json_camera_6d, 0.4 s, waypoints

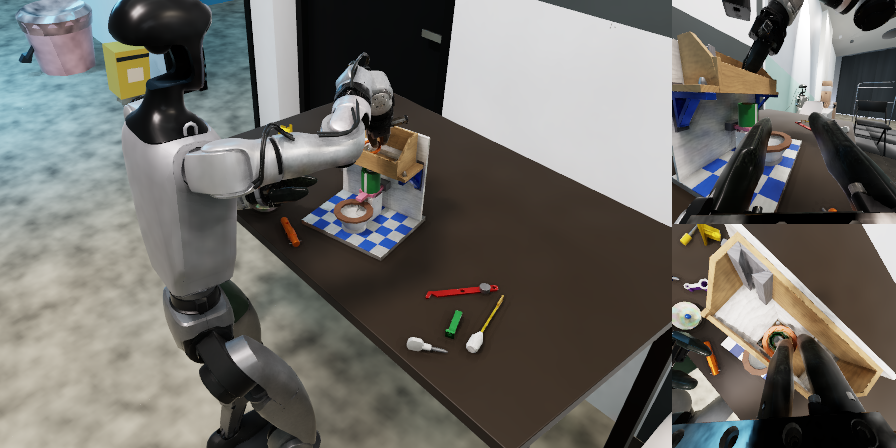R 87 -166 1203, 11 40 91, 96 -29 2, 5. L -59 -76 1213, 91 -9 -41, -31 50 -81, 40. Camera 783, 0 -80 -60
{"right": {"position": [0.087, -0.166, 1.203], "rotation": [-0.274, -0.866, 0.419, 0.956, -0.294, 0.018], "gripper": 0.005}, "left": {"position": [-0.059, -0.076, 1.213], "rotation": [-0.273, -0.862, -0.426, -0.314, 0.499, -0.808], "gripper": 0.040}}

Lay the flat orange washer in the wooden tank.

{"right": {"position": [0.087, -0.154, 1.212], "rotation": [-0.278, -0.863, 0.421, 0.954, -0.298, 0.020], "gripper": 0.000}, "left": {"position": [-0.059, -0.076, 1.213], "rotation": [-0.273, -0.863, -0.426, -0.315, 0.499, -0.808], "gripper": 0.040}}
